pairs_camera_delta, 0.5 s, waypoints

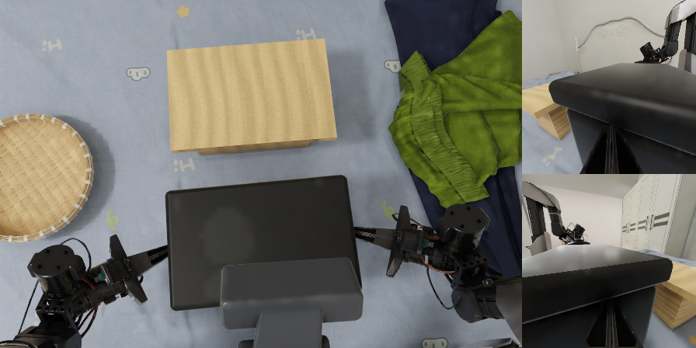R 162 101 789, -92 -18 35, 27 -94 21, 0. L -160 132 781, 82 -37 44, 48 85 -19, 0. Camera 835, 0 -22 -97

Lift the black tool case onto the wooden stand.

R: position x=-10 y=-4 z=-40 rotation rx=+0.0 ry=+0.7 rz=+0.8 | L: position x=+10 y=-4 z=-40 rotation rx=-0.3 ry=+0.1 rz=+0.1
